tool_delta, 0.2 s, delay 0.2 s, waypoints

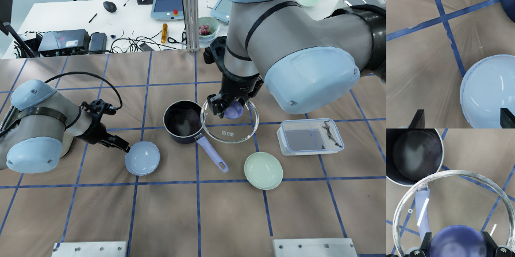R 84 428 251, 0 100 -1, 90 0 44, 62. L -299 593 200, 20 98 -8, 93 -22 -31, 87. Camera 696, -4 91 42, 100 5 0

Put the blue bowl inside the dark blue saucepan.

R500500500500500500459 L499505525501500501453
